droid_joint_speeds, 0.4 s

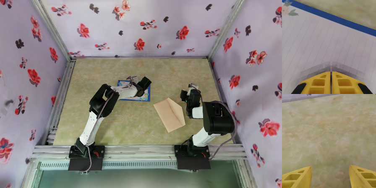R joints -2 91 21 43 4 6, 377 -328 66, 88 -10 -46, -14 -99 -5, 44. L joints -42 130 90 -27 -33 -54, 428 35 14, 60 19 -78, 31 -95 1, 0. Camera -175 -1 960, 51 -1 -86, -1 -100 0

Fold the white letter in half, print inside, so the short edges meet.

[0.00, 0.00, 0.00, 0.00, 0.00, 0.00, 0.53, -0.03, -0.05, -0.08, 0.02, 0.00, -0.05, 1.00]
